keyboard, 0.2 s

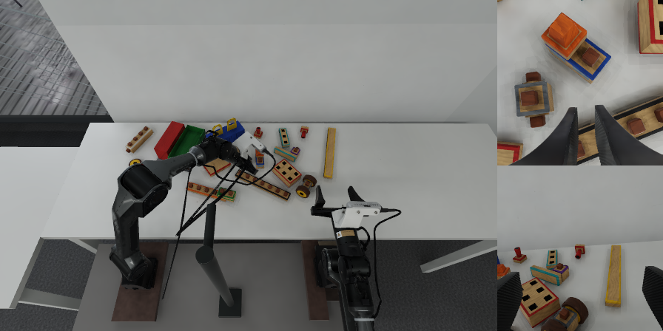R 259 692 358, -1 8 100, 100 4 1, 92. L -4 812 539, 39 86 33, 68 -3 -73, 12. Camera 889, 0 84 54, 100 0 0

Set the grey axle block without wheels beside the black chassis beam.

L> a11 f1 w7 q2 z34
